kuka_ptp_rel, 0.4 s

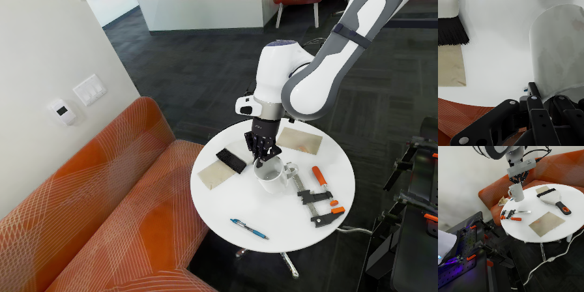R joints -27 38 37 -122 -8 160 -62, 583 162 161, 8 33 -94, -95 32 3, 10. Camera 354 528 718, 50 -48 -72, -82 -54 -20

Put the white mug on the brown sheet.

PTP_REL {A1 9.51, A2 -1.38, A3 -10.84, A4 6.37, A5 -7.97, A6 -12.79, A7 8.01}
GRIP(0.0)
